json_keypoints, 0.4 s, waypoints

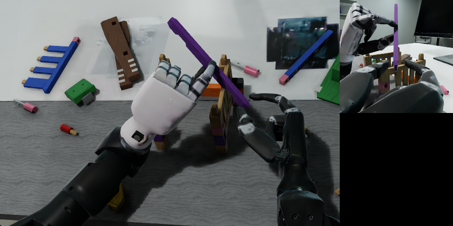R 431 -117 141, 57 81 14, 82 -57 0, 24, tips 3 90 173, 5 137 185, -7 91 119, -28 92 121, -46 95 119. L 467 -59 189, 82 -57 0, -36 -53 77, 20, tips 14 105 163, 16 151 170, 22 103 108, 41 105 108, 58 110 105. Camera -27 -184 720, 58 25 -77, 16 -97 -19
{"right": {"points": [362.8, -214.3, 124.3, 413.1, -104.5, 141.4, 448.8, -129.5, 141.5], "thumb": [2.5, 89.9, 172.5], "index": [4.9, 137.2, 184.8], "middle": [-7.4, 90.6, 119.1], "ring": [-27.5, 92.3, 121.5], "little": [-45.9, 95.0, 119.3]}, "left": {"points": [368.1, 9.6, 189.3, 459.5, -69.3, 204.4, 474.1, -48.1, 173.4], "thumb": [13.8, 105.1, 163.4], "index": [16.1, 151.0, 169.6], "middle": [21.7, 102.8, 107.9], "ring": [41.2, 105.4, 108.4], "little": [57.9, 109.9, 104.6]}}

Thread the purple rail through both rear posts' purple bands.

{"right": {"points": [367.8, -205.8, 127.0, 428.1, -103.1, 144.7, 444.4, -114.6, 144.9], "thumb": [2.6, 94.5, 171.0], "index": [5.4, 127.5, 181.9]}, "left": {"points": [368.1, 9.5, 190.8, 463.4, -63.8, 196.9, 470.4, -53.3, 181.5], "thumb": [13.8, 104.9, 163.4]}}
